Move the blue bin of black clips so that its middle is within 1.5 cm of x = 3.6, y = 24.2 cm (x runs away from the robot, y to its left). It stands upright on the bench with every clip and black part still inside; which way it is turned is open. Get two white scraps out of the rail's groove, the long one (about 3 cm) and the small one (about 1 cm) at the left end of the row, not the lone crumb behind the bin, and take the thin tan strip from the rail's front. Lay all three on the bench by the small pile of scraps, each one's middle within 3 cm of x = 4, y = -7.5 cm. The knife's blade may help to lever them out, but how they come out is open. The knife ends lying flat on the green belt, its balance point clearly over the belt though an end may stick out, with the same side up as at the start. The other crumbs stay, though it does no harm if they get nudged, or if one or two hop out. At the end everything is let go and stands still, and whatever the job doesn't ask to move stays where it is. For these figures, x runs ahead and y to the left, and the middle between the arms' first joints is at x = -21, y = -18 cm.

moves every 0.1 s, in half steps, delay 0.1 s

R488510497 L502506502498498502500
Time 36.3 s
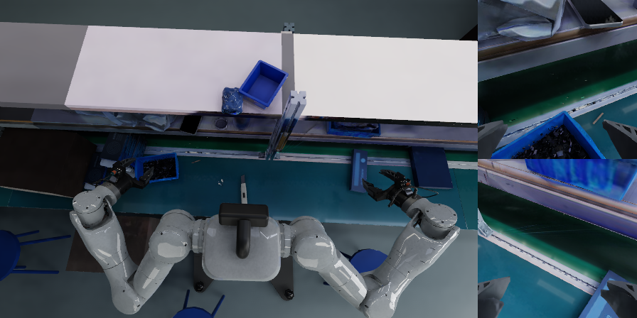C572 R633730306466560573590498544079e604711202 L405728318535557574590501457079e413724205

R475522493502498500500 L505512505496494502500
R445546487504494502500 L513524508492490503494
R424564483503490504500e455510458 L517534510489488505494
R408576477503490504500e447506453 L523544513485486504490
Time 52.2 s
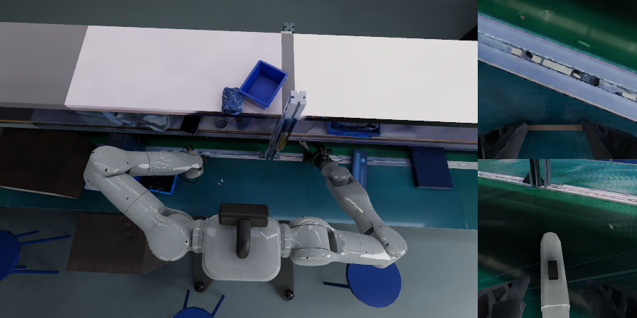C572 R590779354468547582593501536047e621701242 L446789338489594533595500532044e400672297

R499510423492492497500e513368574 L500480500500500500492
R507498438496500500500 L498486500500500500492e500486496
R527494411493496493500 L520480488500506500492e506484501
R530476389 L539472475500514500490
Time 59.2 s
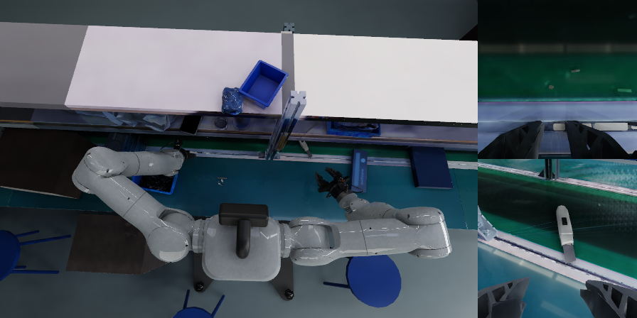C572 R598770321467550580593500538047e620659252 L430791352502588547600500495017e400664294

hold
hold
L500500498
L500498500
L500500500500500500483
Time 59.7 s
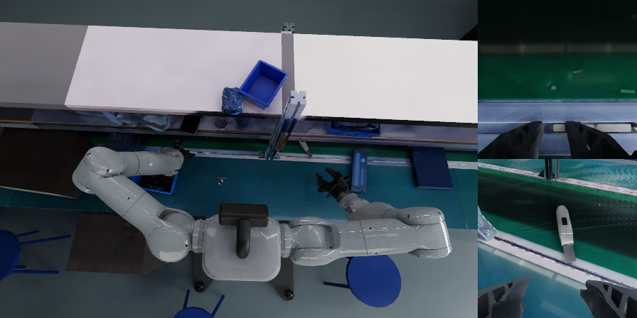C572 R598770321467550580593500538047e620659252 L430791352502588547600500495017e399665294

L500500500500500498483
L500500500500500498493
L498500498500500500493
L498500498500500500493
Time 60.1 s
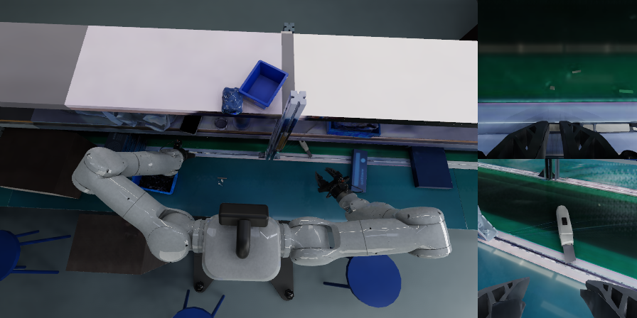C572 R598770321467550580593500538047e620659252 L430791352503588547600500495008e399665294

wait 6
L502498502
L501496506
L501496506
L501496506
L501494506
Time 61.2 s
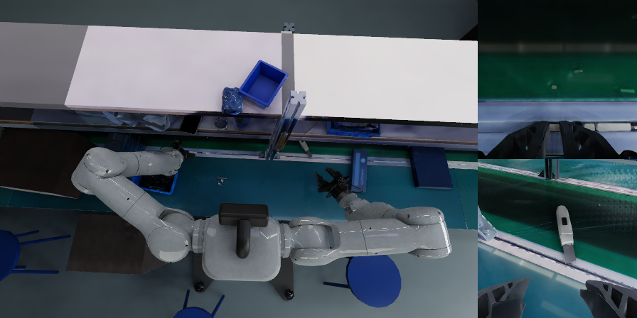C572 R598770321467550580593500538047e620659252 L430791352503588547600499495008e399664293

L501490506
L502488504
L500488504
L502474500
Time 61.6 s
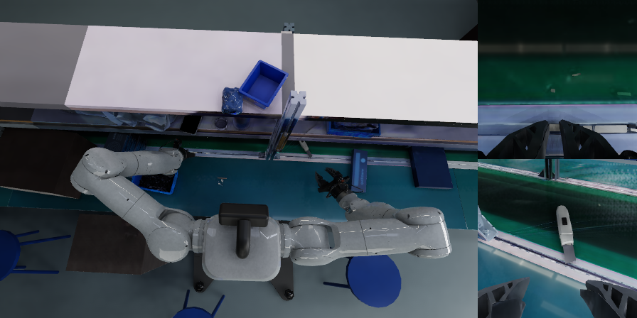C572 R598770321467550580593500538047e620659252 L430789352503588547600500495008e399663292

L506460497
L538466472498498502493
L569480448
L597488429496502500493e506506513
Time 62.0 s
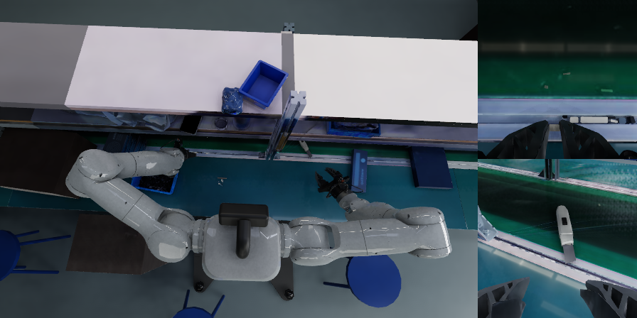C572 R598770321467550580593500538047e620659252 L437783347501589546600501496008e399660292

L602492422492504499493e511514522
L606494420492502497493
L606496422494502497493
L607504418494504499493
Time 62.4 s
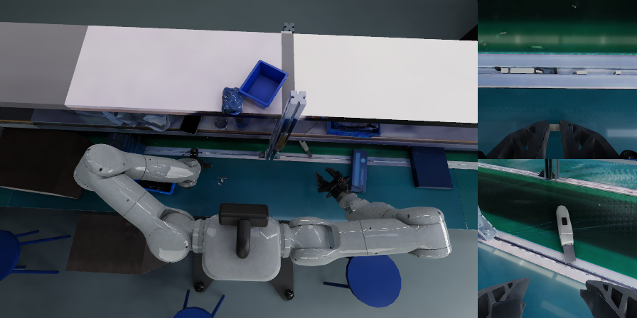C572 R598770321467550580593500538047e620659252 L456782332501590543600500497008e405663299

L606510420494504499493
L602514422492504499493e576550570
L598514427492502499493
L580516441
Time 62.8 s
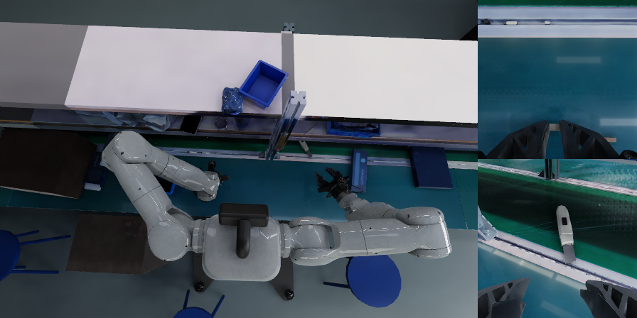C572 R598770321467550580593500538047e620659252 L475784317501592539600501496008e419670311

L562518455
L529522475e557512525
L511522491e542498515
L500512502
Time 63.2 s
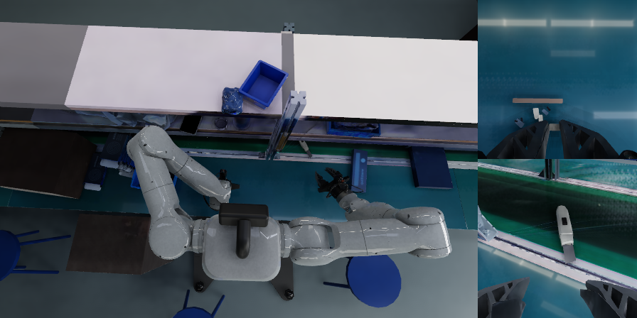C572 R598770321467550580593500538047e620659252 L483788311502593538600500495008e430675317

L498504502
hold
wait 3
L500500500498500500514
L502500500498500500508
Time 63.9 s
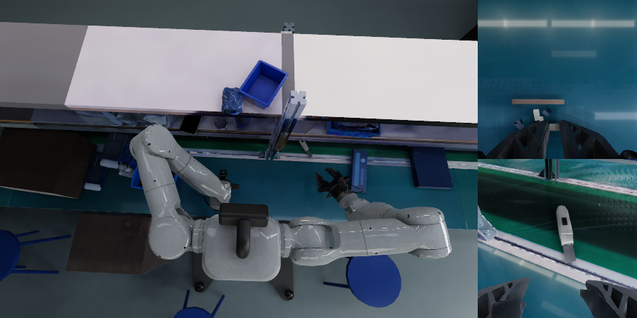C572 R598770321467550580593500538047e620659252 L483789311502593537600500495010e432675318

L502500502500500500505
hold
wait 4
L500484502
L498470502
